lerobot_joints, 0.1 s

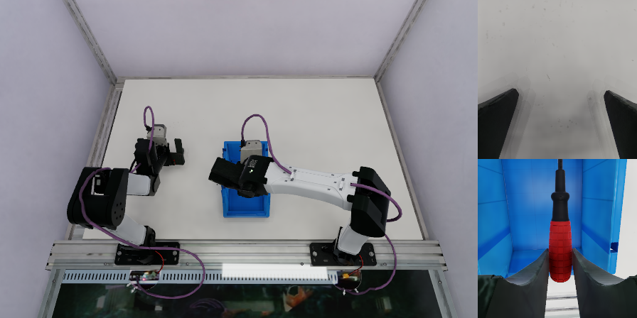R joints 69 98 80 -62 33 65, 180 -21 124, 57 -5 -82, 0 -100 6, 22. L joints -3 89 21 45 4 -2, 369 273 33, 91 -11 -40, -9 -99 5, 87. Camera -178 4 939, 49 2 -87, 1 -100 -1
{"right_j1.pos": 68.9, "right_j2.pos": 97.5, "right_j3.pos": 80.1, "right_j4.pos": -62.3, "right_j5.pos": 32.9, "right_j6.pos": 64.8, "right_grip.pos": 25, "left_j1.pos": -3.3, "left_j2.pos": 89.3, "left_j3.pos": 20.7, "left_j4.pos": 44.9, "left_j5.pos": 3.6, "left_j6.pos": -1.7, "left_grip.pos": 99}

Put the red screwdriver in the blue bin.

{"right_j1.pos": 69.2, "right_j2.pos": 97.5, "right_j3.pos": 72.9, "right_j4.pos": -51.7, "right_j5.pos": 32.7, "right_j6.pos": 64.0, "right_grip.pos": 0, "left_j1.pos": -3.3, "left_j2.pos": 89.3, "left_j3.pos": 20.7, "left_j4.pos": 44.9, "left_j5.pos": 3.6, "left_j6.pos": -1.7, "left_grip.pos": 99}
